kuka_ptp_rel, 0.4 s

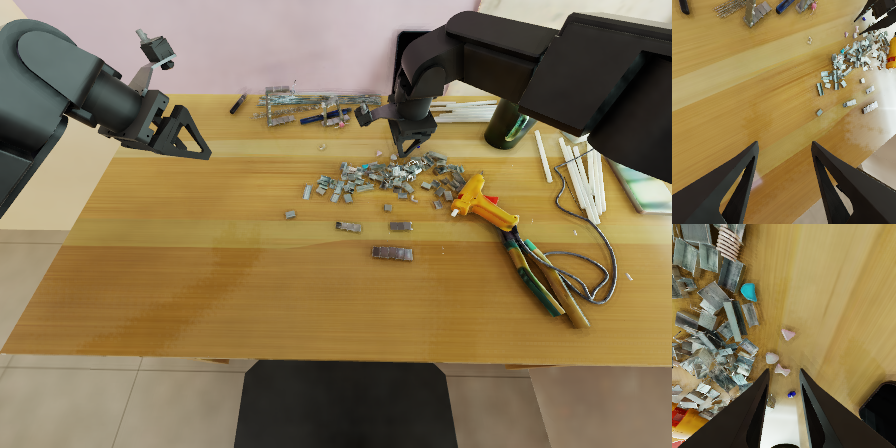R joints -74 17 85 -50 -57 64 66, 650 -110 17, 0 1 -100, 99 16 0, 34. L joints 36 -51 -29 111 77 16 -88, 522 248 132, 20 -41 -89, -43 -85 29, 60. Torso joints 120. Base. Camera 220 26 431, 50 0 -86, 0 -100 0

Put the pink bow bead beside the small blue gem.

R: PTP_REL {A1 0.41, A2 -0.13, A3 0.00, A4 0.25, A5 0.98, A6 -0.43, A7 -0.57}
R: GRIP(28.3)
